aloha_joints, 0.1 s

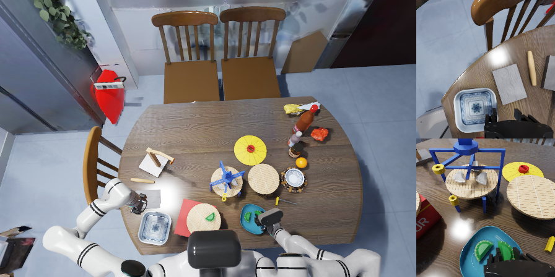R joints -5 62 -156 -127 -13 40 71, 211 -249 65, 50 19 -85, 34 -94 -1, 30. L joints -34 -62 112 107 100 94 62, 270 295 170, 0 0 -100, 94 -33 0, 42. Camera 71 -10 1302, 42 -1 -91, -5 -100 -2
[-0.589, -1.081, 1.957, 1.861, 1.740, 1.640, 1.088, 0.65, -0.079, 1.087, -2.725, -2.223, -0.235, 0.697, 1.231, 0.46]

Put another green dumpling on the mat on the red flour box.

[-0.589, -1.081, 1.957, 1.861, 1.740, 1.640, 1.088, 0.65, -0.075, 1.061, -2.722, -2.253, -0.224, 0.711, 1.230, 0.29]
